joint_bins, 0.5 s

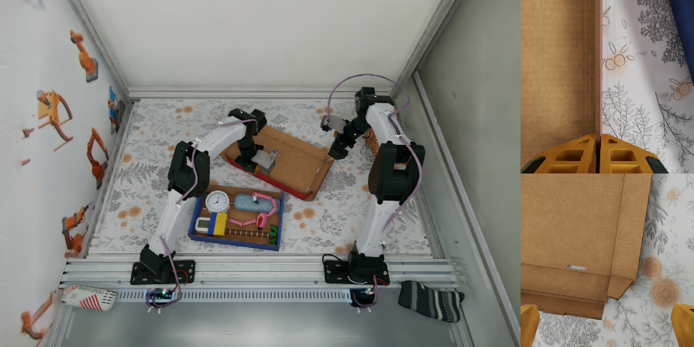R joints -2 117 102 -69 -24 -70, 418 -265 121, 11 39 -91, 93 -36 -4, 86. L joints -35 141 124 -78 16 86, 359 19 38, -21 -21 -96, -87 49 8, 2. Camera -179 -1 946, 50 0 -87, 0 -100 0

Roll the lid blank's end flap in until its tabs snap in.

123 162 174 95 125 51 252 128 128 128 128 128 128 0
